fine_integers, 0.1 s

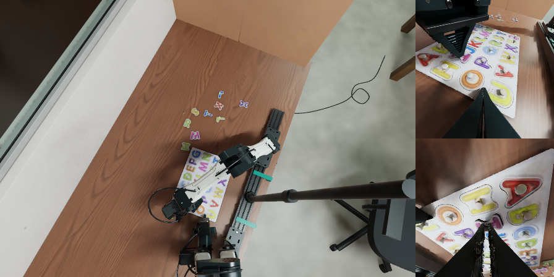R 242 114 27, -2 -4 -100, 96 -29 -1, 8. L 155 165 19, 34 -81 -47, -89 -44 13, 0. Camera 166 119 1115, 11 -27 -96, -92 -39 0
24160,11425,2699,25103,18614,-635,815,15470,16498,1891,19670,-11109,10651,0

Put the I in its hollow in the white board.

24481,11499,2750,25112,18463,-432,0,14822,17359,115,20625,-11634,9486,0
